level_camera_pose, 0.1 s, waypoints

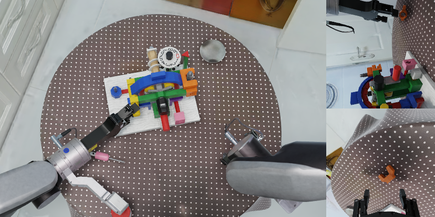R 171 1011 248, 5 94 33, -73 26 -63, 59. L -67 953 316, 74 13 65, -16 99 -3, 16. Camera 1075, 0 95 32, 100 0 0
R543753312505594533427526437059 L483738329574513565484599497016

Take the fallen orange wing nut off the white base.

R548754312476594525451510413060 L483738329575514565484599498000
